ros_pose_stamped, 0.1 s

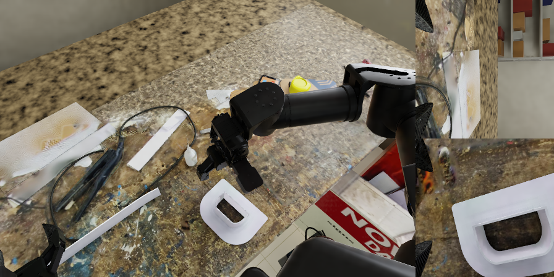R 388 -262 38, 11 -8 -99, 29 96 -4, 95. L 595 222 119, 96 -13 -26, -14 -99 -1, 95. Camera 168 23 748, 39 -40 -83, -72 -70 0
right_pose: {position: {x: 0.3881, y: -0.2622, z: 0.0384}, orientation: {x: 0.144, y: 0.987, z: -0.030, w: 0.059}}
right_gripper: {position: 0.0946}
left_pose: {position: {x: 0.5947, y: 0.2219, z: 0.1191}, orientation: {x: 0.793, y: -0.059, z: 0.605, w: 0.040}}
left_gripper: {position: 0.0946}

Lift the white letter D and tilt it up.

right_pose: {position: {x: 0.3237, y: -0.2120, z: 0.0446}, orientation: {x: 0.054, y: 0.998, z: -0.010, w: 0.023}}
right_gripper: {position: 0.0945}
